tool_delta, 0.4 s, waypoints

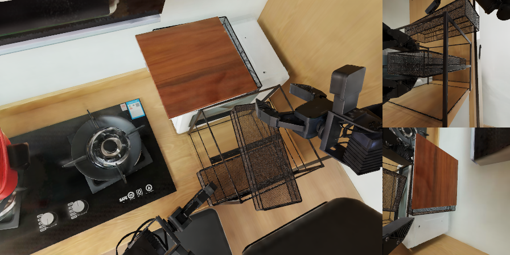R 275 500 299, -37 59 72, 89 0 46, 103. L 179 766 99, 72 -1 69, -2 100 3, 48. Camera 906, 14 92 36, 99 -15 0

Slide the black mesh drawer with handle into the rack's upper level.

L504505511500500500527
